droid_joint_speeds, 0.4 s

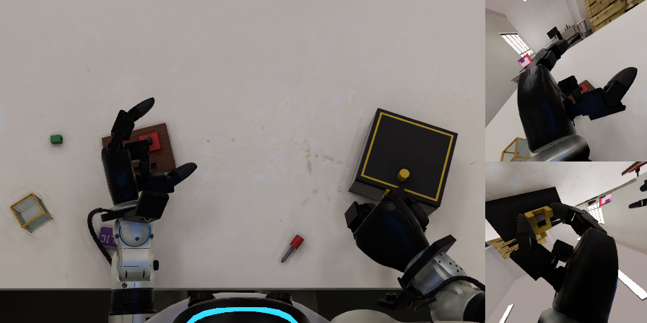R joints -24 -103 96 -35 -67 38 -34, 206 -231 48, 59 -33 -73, 44 90 -5, 37, tips 4 62 132, 2 109 128, -40 44 61. L joints 11 -2 -1 -8 17 -10 14, 320 94 114, 58 -81 -1, -71 -50 -49, 94, tips -11 -29 130, -12 -142 133, -41 -42 56. Camera 0 -15 874, 34 0 -94, -2 -100 -1

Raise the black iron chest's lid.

[-0.42, -0.22, -0.36, 0.26, 0.77, -1.42, 0.09, 0.71, 0.000, 0.000, 0.000, 0.000, 0.000, 0.000, 0.000, 0.000, 0.000, 0.00, 0.00, 0.00, 0.00, 0.00, 0.00, 0.00, 0.00, 0.000, 0.000, 0.000, 0.000, 0.000, 0.000, 0.000, 0.000, 0.000]
